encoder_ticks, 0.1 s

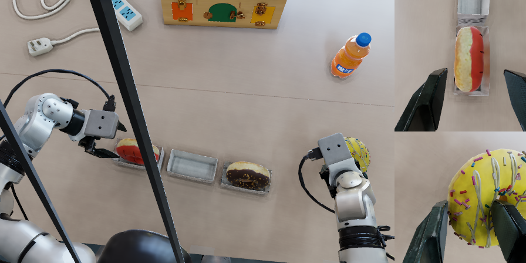R joints -65 -81 63 9 59 44 19, 345 -294 79, 53 1 -85, 49 -82 30, 39. L joints -58 84 -48 4 -41 12 -77, 263 169 121, 2 -65 -76, -100 -6 2, 55. Camera 94 -48 917, 28 7 -96, 25 -97 0
1313,1122,2761,2151,2721,2544,2262,39,1389,3006,1504,2097,1576,2183,1168,55

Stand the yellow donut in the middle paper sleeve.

1358,1118,2703,2050,2824,2500,2108,0,1362,3010,1519,2129,1547,2215,1146,56
